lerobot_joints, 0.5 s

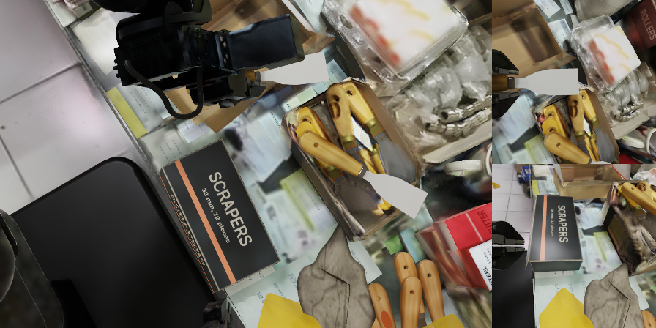R joints 47 -30 -12 -138 -93 58 -31, 176 -156 130, 31 52 -79, -9 -81 -57, 2. L joints -27 36 -47 -118 106 60 80, 375 88 175, 48 -7 -88, -38 -91 -13, 21. Camera 239 -122 951, 9 14 -99, 85 -52 0
{"right_j1.pos": 47.5, "right_j2.pos": -29.9, "right_j3.pos": -12.4, "right_j4.pos": -138.3, "right_j5.pos": -92.7, "right_j6.pos": 58.1, "right_j7.pos": -31.2, "right_grip.pos": 2, "left_j1.pos": -27.0, "left_j2.pos": 35.9, "left_j3.pos": -47.4, "left_j4.pos": -118.1, "left_j5.pos": 105.9, "left_j6.pos": 60.0, "left_j7.pos": 80.3, "left_grip.pos": 20}

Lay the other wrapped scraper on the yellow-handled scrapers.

{"right_j1.pos": 47.5, "right_j2.pos": -29.9, "right_j3.pos": -12.4, "right_j4.pos": -138.3, "right_j5.pos": -92.7, "right_j6.pos": 58.1, "right_j7.pos": -31.2, "right_grip.pos": 2, "left_j1.pos": -50.0, "left_j2.pos": 17.7, "left_j3.pos": -58.2, "left_j4.pos": -94.3, "left_j5.pos": 86.8, "left_j6.pos": 76.8, "left_j7.pos": 46.6, "left_grip.pos": 0}
